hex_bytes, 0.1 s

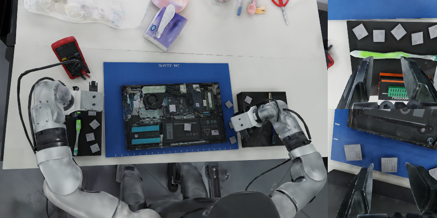R 417 821 130, -24 96 -10, -33 2 94, 39. L -93 733 142, 25 97 -1, 3 -2 -100, 34. Camera 858, 19 96 20, 98 -19 0

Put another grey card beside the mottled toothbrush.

7FF7FF7FA800800800889800800800800800800972
